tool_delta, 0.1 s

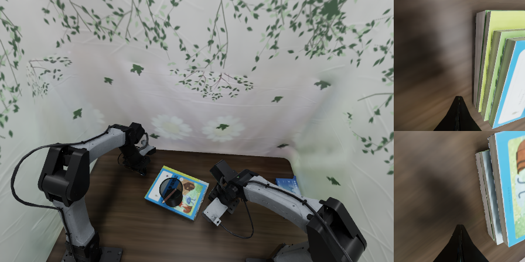R 98 755 303, -25 96 9, -77 -26 58, 0. L -214 759 445, 24 96 -11, 87 -26 -41, 0. Camera 826, 2 73 68, 100 -3 0

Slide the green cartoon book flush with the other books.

R499502499499500500500 L491501506497498498500
